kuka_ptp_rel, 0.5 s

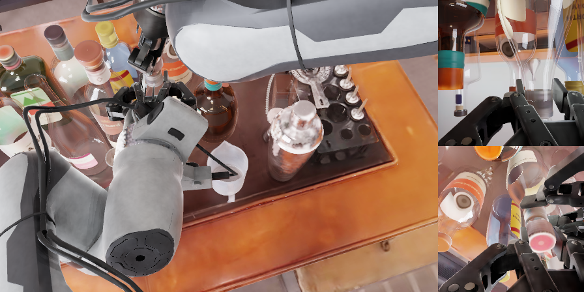R joints 9 22 34 -100 -13 136 -6, 548 -13 263, 18 23 -96, -78 62 0, 31. L joints 69 -62 -111 -124 -12 197 -58, 548 -9 207, 89 -19 -41, 20 98 0, 36. Camera 153 -3 761, 40 -12 -91, -29 -96 0

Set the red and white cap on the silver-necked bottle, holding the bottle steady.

R: PTP_REL {A1 0.61, A2 0.83, A3 -0.76, A4 -0.70, A5 -0.49, A6 1.49, A7 0.31}
R: GRIP(0.0)
L: PTP_REL {A1 -0.18, A2 0.14, A3 0.12, A4 -0.11, A5 0.08, A6 -0.12, A7 -0.02}
L: GRIP(0.1)
